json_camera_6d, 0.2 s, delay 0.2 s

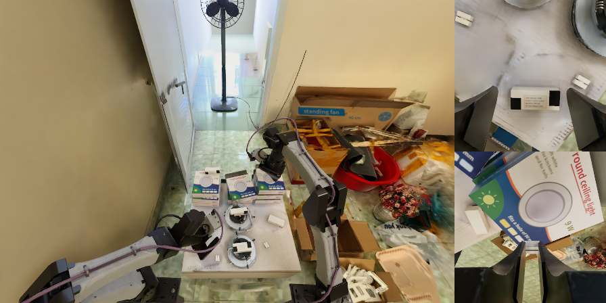R 219 120 823, -9 60 79, 48 -67 57, 15. L -84 356 735, 54 26 80, 54 62 -56, 86. Camera 837, 0 -69 -72
{"right": {"position": [0.219, 0.120, 0.823], "rotation": [-0.872, -0.433, 0.229, 0.481, -0.670, 0.565], "gripper": 0.015}, "left": {"position": [-0.084, 0.356, 0.735], "rotation": [0.646, -0.738, -0.196, 0.543, 0.624, -0.562], "gripper": 0.086}}

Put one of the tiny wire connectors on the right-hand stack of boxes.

{"right": {"position": [0.225, 0.135, 0.840], "rotation": [-0.868, -0.421, 0.263, 0.490, -0.642, 0.590], "gripper": 0.000}, "left": {"position": [-0.088, 0.370, 0.742], "rotation": [0.677, -0.721, -0.145, 0.540, 0.621, -0.568], "gripper": 0.086}}
